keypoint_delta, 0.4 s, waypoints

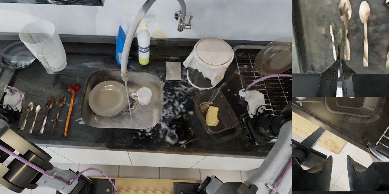R 344 632 197, -21 91 36, 89 2 46, 25. L -546 773 304, -21 75 62, 93 35 -11, 4. Camera 849, 1 88 48, 100 -1 0

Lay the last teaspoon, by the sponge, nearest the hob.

R500500500496500498504500502 L429506507510500502517507499
